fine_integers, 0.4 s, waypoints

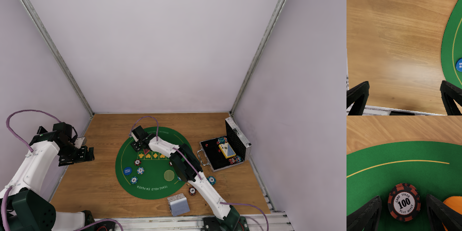R 450 162 17, 45 46 -77, 72 -69 0, 55. L 267 384 159, 16 3 -99, 17 -99 0, 88. Camera -64 -50 817, 69 -3 -72, -3 -100 1
44975,16185,1688,-25052,-10720,-9125,5466,26686,38375,15862,-31076,-2703,-2542,8835

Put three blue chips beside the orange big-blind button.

43974,14102,9015,-25224,-10401,-9220,5574,26686,38370,15864,-31080,-2702,-2554,8840
